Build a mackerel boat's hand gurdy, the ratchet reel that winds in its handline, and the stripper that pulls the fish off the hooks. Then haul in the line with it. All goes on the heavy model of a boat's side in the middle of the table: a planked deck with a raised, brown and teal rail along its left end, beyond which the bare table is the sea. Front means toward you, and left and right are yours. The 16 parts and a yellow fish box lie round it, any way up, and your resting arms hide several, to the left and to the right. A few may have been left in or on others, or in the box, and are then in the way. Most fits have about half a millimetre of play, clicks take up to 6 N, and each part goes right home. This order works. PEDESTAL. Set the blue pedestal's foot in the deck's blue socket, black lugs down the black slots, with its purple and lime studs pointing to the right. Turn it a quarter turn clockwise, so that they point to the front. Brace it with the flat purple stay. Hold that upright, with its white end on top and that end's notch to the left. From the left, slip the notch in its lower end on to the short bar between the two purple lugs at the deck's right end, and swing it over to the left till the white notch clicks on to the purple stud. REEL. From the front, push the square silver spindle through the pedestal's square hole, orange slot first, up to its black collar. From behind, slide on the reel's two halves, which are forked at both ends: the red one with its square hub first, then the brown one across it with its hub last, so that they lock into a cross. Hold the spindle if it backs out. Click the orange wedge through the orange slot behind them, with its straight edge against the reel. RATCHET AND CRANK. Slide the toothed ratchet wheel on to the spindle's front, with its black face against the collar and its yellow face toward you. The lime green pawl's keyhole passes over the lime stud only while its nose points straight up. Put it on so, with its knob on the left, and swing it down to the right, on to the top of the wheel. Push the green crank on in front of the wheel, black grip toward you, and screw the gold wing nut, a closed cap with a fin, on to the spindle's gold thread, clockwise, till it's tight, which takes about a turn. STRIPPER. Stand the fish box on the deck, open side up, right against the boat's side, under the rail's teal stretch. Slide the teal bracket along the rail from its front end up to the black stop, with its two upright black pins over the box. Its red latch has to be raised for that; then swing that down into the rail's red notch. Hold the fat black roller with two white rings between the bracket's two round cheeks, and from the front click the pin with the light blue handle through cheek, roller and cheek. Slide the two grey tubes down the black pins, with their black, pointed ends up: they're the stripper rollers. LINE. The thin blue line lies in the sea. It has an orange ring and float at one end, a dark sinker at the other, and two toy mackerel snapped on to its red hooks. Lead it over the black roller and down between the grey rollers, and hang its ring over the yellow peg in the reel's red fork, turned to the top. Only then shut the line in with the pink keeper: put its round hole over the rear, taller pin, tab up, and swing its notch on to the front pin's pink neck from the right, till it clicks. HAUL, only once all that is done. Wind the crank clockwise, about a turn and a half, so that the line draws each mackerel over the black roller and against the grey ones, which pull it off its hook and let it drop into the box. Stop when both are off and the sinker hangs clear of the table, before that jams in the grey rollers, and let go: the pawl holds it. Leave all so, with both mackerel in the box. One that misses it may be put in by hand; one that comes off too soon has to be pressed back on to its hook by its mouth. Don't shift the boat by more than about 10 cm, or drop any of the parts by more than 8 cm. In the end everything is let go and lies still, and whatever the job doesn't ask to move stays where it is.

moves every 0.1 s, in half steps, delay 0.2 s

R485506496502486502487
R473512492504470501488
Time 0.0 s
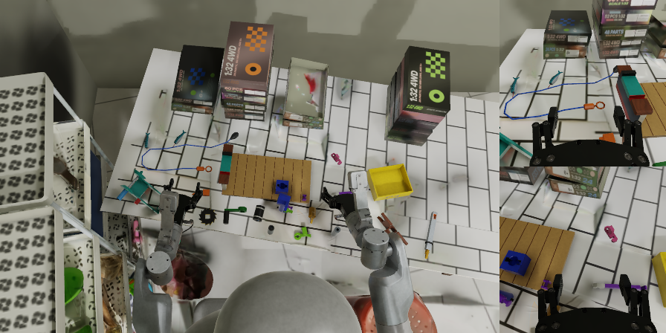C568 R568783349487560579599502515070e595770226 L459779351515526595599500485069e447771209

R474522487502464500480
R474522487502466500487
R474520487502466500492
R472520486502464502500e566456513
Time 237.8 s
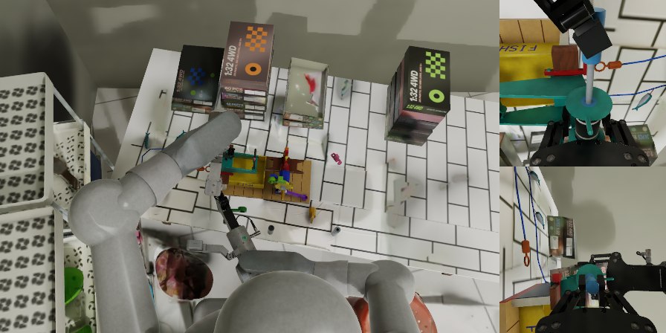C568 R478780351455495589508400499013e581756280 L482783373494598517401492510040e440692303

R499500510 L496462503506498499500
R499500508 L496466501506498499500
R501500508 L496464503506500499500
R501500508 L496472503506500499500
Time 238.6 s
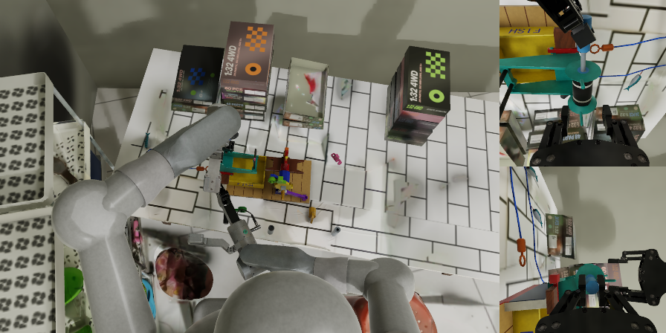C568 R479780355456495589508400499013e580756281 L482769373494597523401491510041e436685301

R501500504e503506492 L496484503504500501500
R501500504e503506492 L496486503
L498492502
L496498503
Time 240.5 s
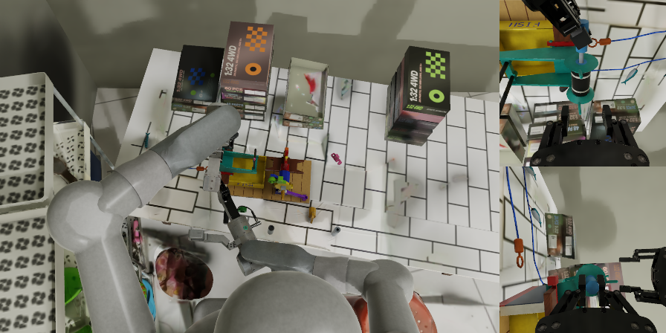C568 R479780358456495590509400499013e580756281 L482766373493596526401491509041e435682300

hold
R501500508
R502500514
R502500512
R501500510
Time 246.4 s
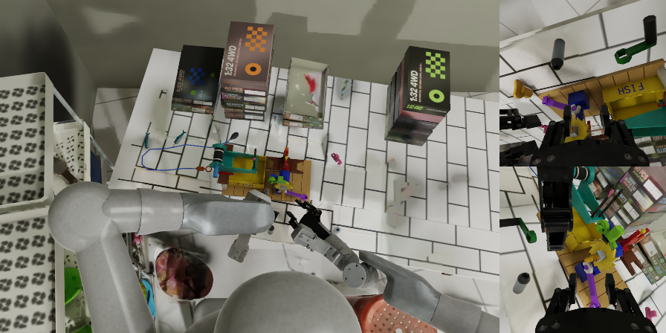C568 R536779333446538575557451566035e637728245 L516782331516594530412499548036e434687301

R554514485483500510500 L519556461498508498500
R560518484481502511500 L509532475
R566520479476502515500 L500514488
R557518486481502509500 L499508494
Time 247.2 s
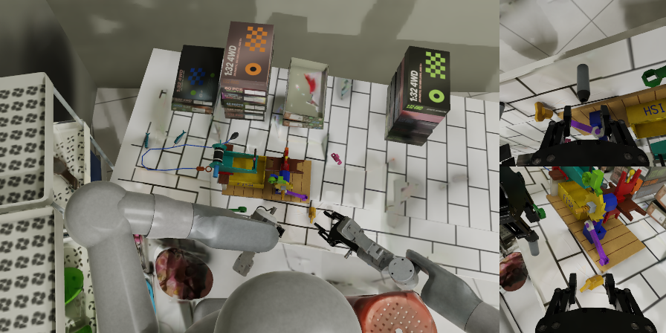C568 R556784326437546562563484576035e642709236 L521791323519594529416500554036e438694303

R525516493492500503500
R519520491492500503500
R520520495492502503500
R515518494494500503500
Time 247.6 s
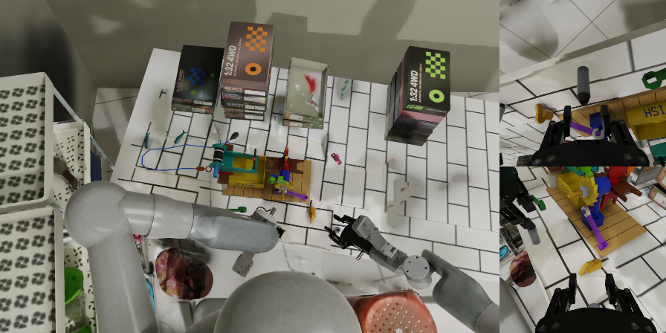C568 R563787324435548559564492576035e643706235 L521792323519594529416500554036e438693303

R513514494496500503500
R511514494494500503500
R511514494494500503500
R511514494496500503500
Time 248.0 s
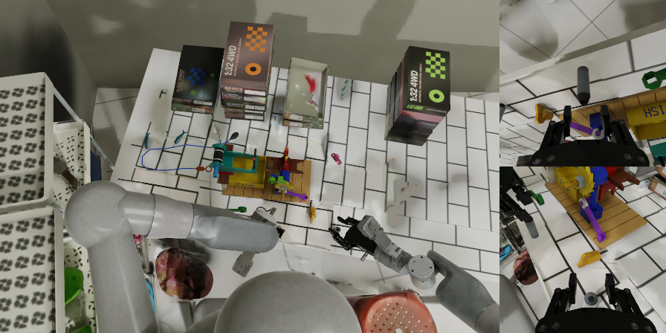C568 R566789324434548558564496577035e643706234 L521792323519594529416500554036e438693303

R505510495
R501506496
hold
hold
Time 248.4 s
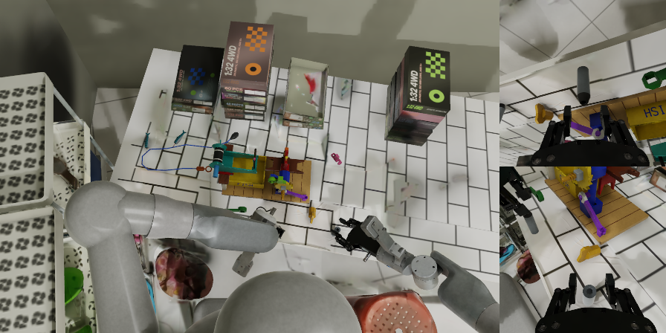C568 R567791323433549557564499577035e643707235 L521792323519594529416500554036e438694303

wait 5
R500520500 L502516500
R500540500498502500500 L504532499
R500544500 L504538497
R500538500 L503534496
R500522502500500500472 L502530498
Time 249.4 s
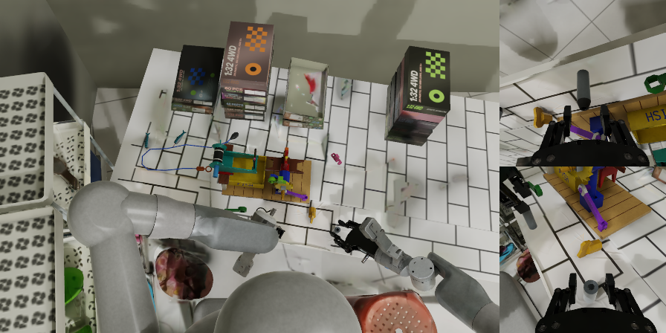C568 R567796323434549557565500576035e642709236 L521795324519594530416500554036e439695303

R500508500500500500472 L501528496
R500472500500500500481 L500516498498500500471
R500452500500500500491 L502508498498500500471
R501444504502498500491 L500502500500500500481
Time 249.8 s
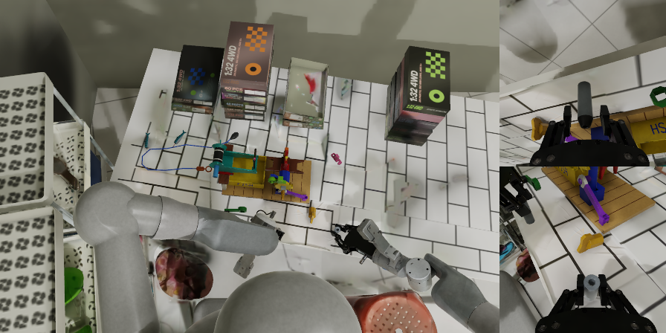C568 R567799323434549556565501576017e642712236 L521800323519594529416500554031e440698304

R503468504502498500491 L502502498500500500491
R503486504 L502488498500500500491
R500496502 L500478498500500500491
L500472502
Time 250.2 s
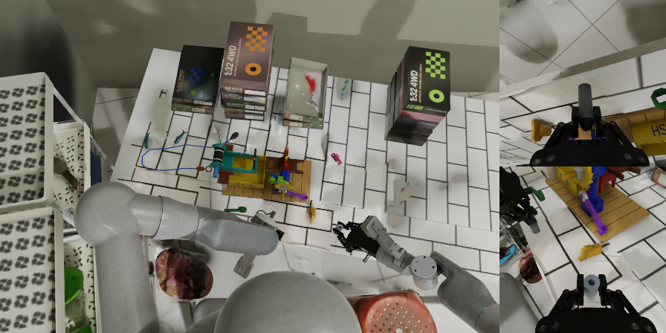C568 R567792323433549556565500576017e643706235 L521801323519594529416500554017e440698304

L501476504
L501480504
L500480502
L500482502
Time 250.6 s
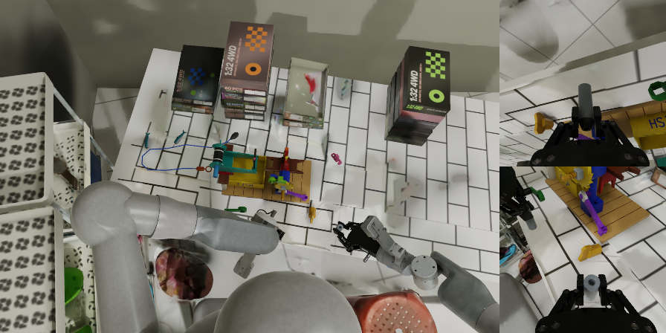C568 R567791323433549556564500576017e643706235 L521797323519594529416501554017e439696304

L501482504
L499484504
L501490504
L500494502
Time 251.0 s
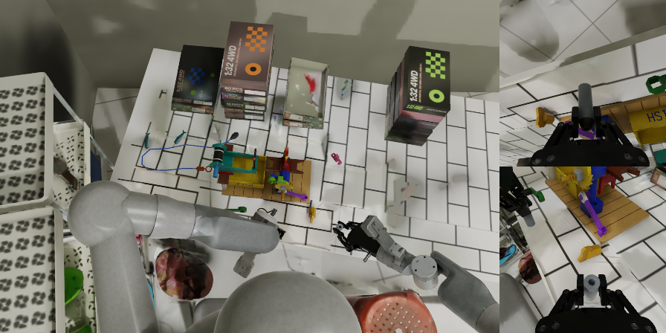C568 R567791323433549556564500576017e643706235 L521794323519594529416501554017e439695303

hold
hold
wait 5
R496494503497504510490 L492476515500494500490
R493488505497508521490 L484452532500486502490
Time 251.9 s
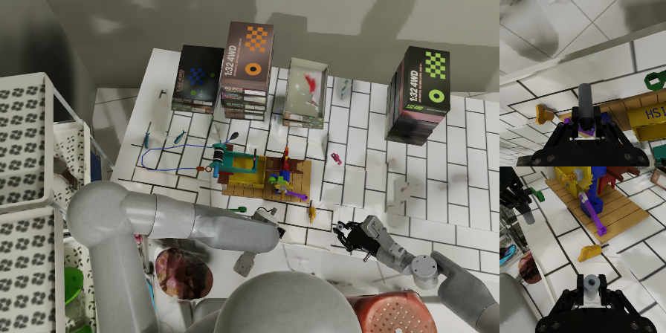C568 R567791323433549556564500576017e643706235 L521793323519594529416500554017e438693303

R495490505495508523490 L484440543502484500490
R493494505495508523490 L486440546502486500490
R493492507495508525490 L482442549502486500490
R492492503495508523490 L486446548504486499490
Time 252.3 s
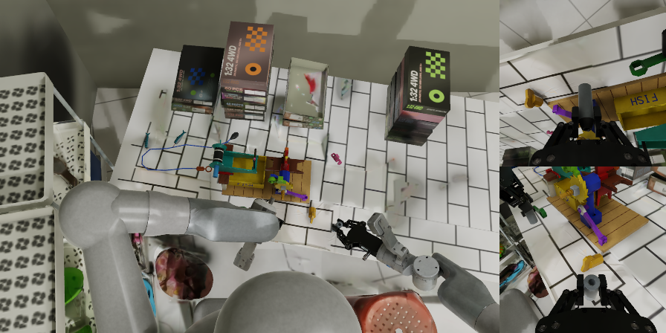C568 R566788324430541558567511573017e643707235 L518784328516594530411500546017e436689302

R495492505495508523490 L487450552502488500490
R493490505495508525490 L487452556502488500490
R493494505495508523490 L488456558502488500490
R493494505495506523490 L490460558502490500490
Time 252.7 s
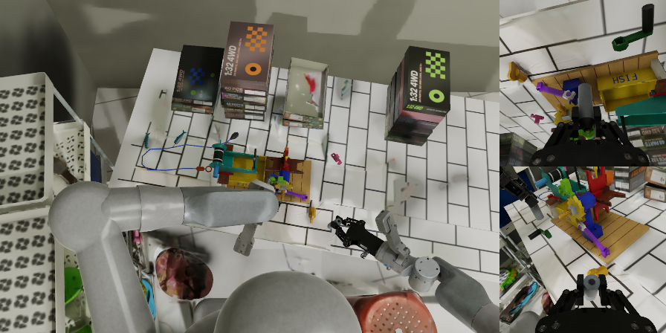C568 R564785326427530561568525569017e642710236 L515774338513594531408500538017e435685300

R493492505495508525490 L490462562502490502490
R495492505495508525490 L492464560502490502490
R492492503493506525490 L492464562502492500490
R493492505495508523490 L492464564500492500490
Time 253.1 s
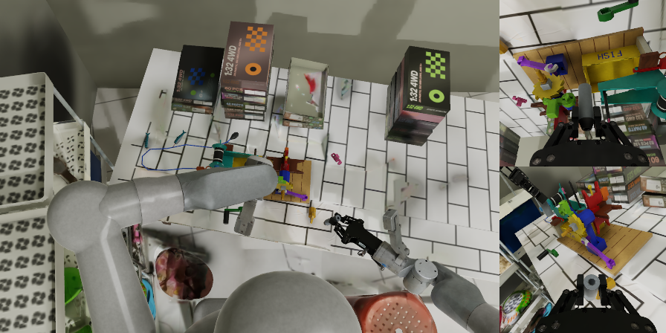C568 R563782327426518565566539564017e642714237 L513766349510594533405499531017e436682300

R493492505495508523490 L494466563500492500490
R492494503495508523490 L494468561502492500490
R495494505495506521490 L493472553502492500490
R494496503496506517490 L496476545502494500490
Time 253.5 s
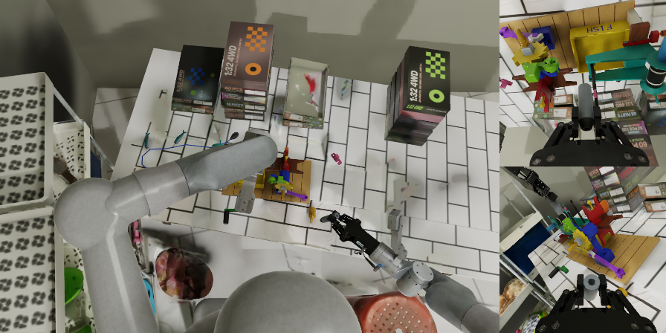C568 R561779329427508568561552559017e641717237 L511759362508594533403499526017e439681300

R496498503498506512490 L499480536500496500490
R496498501497504510490 L499486526
R494494503496504515490 L501502520500496500490
R495492507497506521490 L500512514e514500502
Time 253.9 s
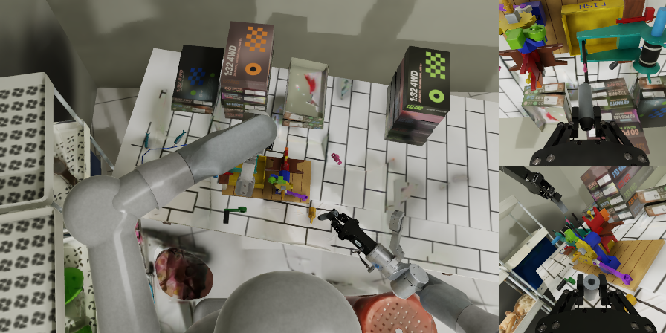C568 R560777330429501571557560556017e640720238 L509754370506594534403498522017e443680301

R495492505496506519490 L502518512e512500502
R496498503496504515490 L497512510
R495494505498506516490 L499506506
R493492507496508519490 L500506500
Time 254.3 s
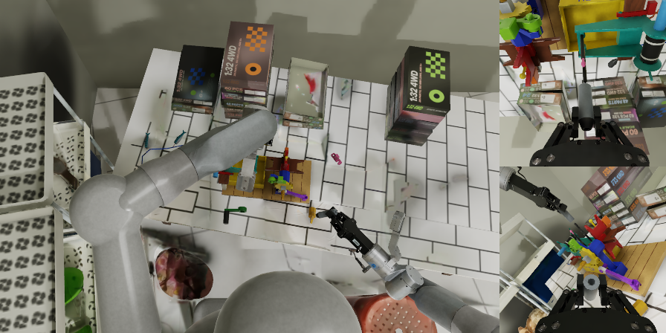C568 R559775331432495573551568552017e640723238 L509756373506594534402499521017e445681301

R493492505495506521490 L502506500
R492492503496504517490 L502506500
R496500501499502508490 L502504500
L502504498
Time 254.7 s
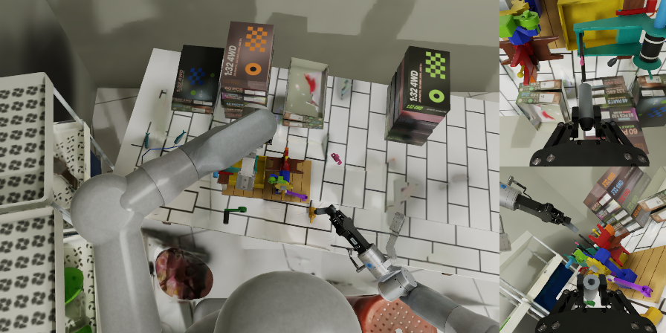C568 R558773332436488576544576549017e638726238 L509756374506594534402499521017e445681302

hold
hold
hold
hold
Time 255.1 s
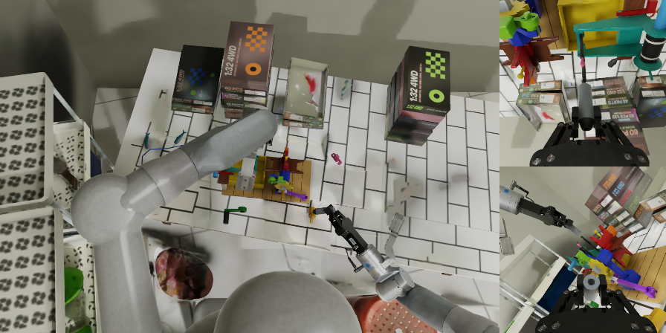C568 R558773332437486576542577549017e638728238 L509756374506594534402498521017e445681302

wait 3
L498506498
L497510496502500498490
L496512499
L496512501
L496512501
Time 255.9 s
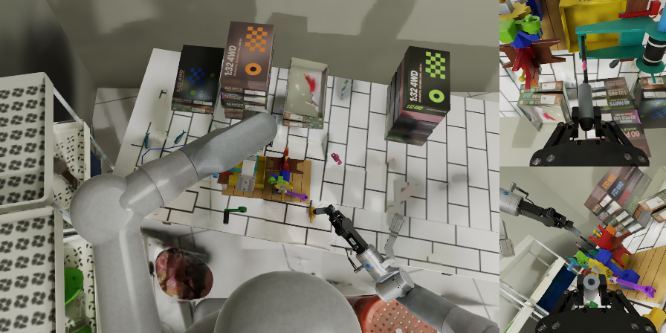C568 R558773332437486577542577548017e638728238 L509758373507593535402499521017e445681302

L498512500
L498506500
hold
hold
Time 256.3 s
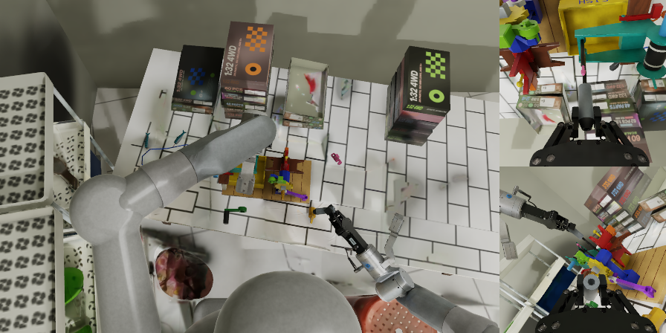C568 R558773332437486577542577548017e638728238 L509760373507593535402499521017e444682302

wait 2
L498506502
L498512502
L498512500
L500510500
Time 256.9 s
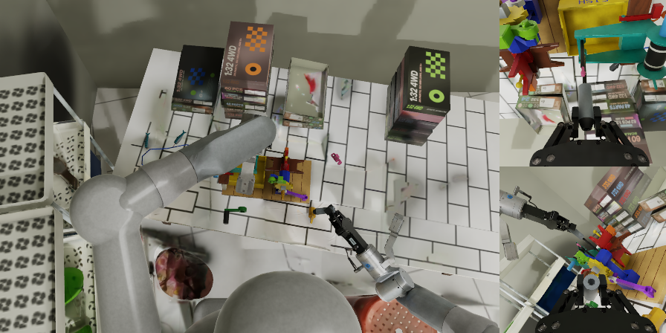C568 R558773332437486577542577548017e638728238 L509761373507593535402499521017e444683302

L500512500
L500512500
L500512500
L500514500
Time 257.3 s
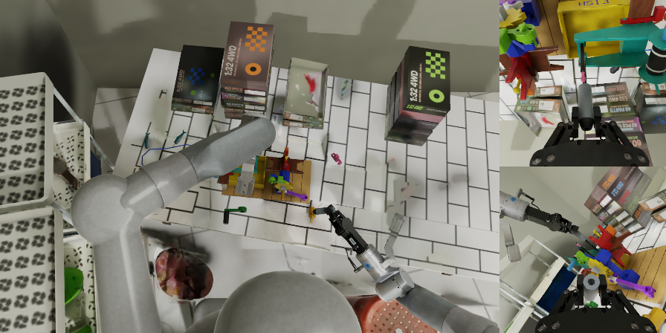C568 R558773332437486577542577548017e638728238 L509763373507593535402499521017e444684302

L500510500
L500504500
L502500500
hold
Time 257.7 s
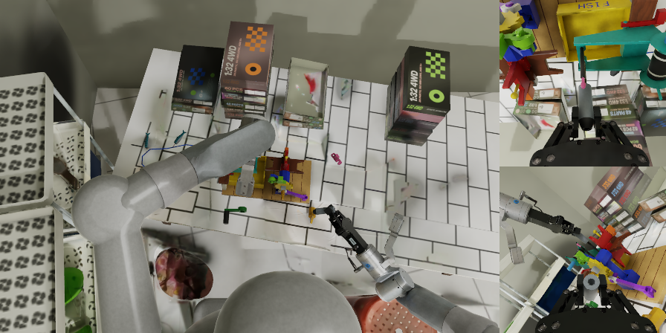C568 R558773332437486577542577548017e638728238 L509765373507593535402499521017e444685303

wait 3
L500512500
L500524500
L498532500
L498532500
L498520500
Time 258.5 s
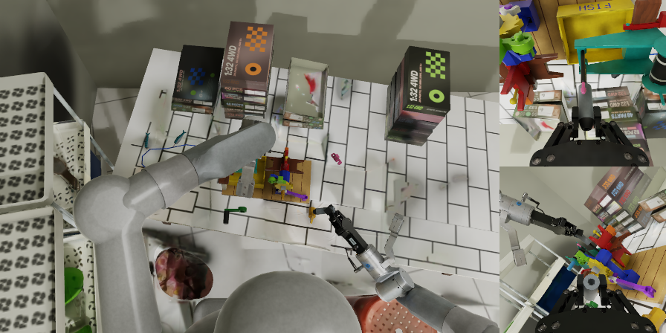C568 R558773332437486577542577548017e638728238 L509767373507593535402499521017e445686303

L498516500
L500516500
L500520500
L500512500
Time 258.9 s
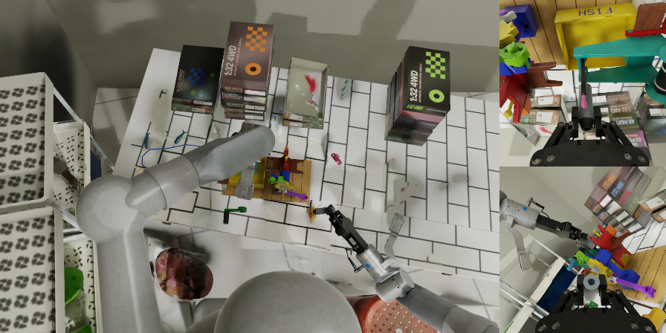C568 R558773332437486577542577548017e638728238 L509772373507593535402499521017e445688303

L500510500
L500512500
L500516500500498500490e496518503
L500516500e496520503
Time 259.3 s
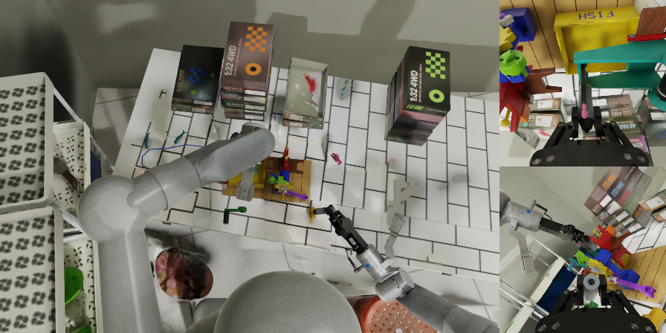C568 R558773332437486577542577548017e638728238 L509774373507593535402499521017e445690304

L498510500
hold
hold
hold
